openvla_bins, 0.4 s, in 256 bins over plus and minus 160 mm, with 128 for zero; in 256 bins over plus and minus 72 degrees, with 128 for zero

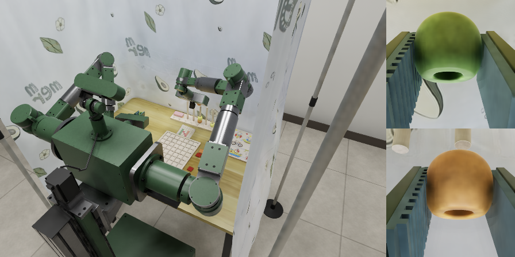R 34 -146 1389, 32 11 94, -89 -30 34, 26. L -288 -80 1402, 19 -36 91, -98 -14 15, 26. Camera 997, 0 -75 -67

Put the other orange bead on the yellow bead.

131 133 137 128 128 128 42 128 128 128 128 128 128 42
